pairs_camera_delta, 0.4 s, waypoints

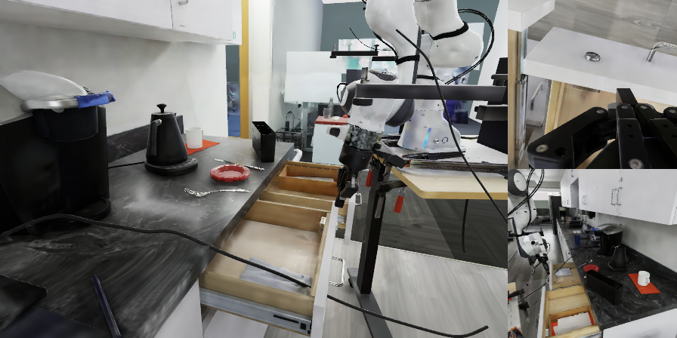R 235 92 782, -18 91 38, -10 36 -93, 1. Camera 553, 0 -94 -34

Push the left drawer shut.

position x=+45 y=+59 z=+13 rotation rx=+1.0 ry=+8.1 rz=-0.4 grip=-1
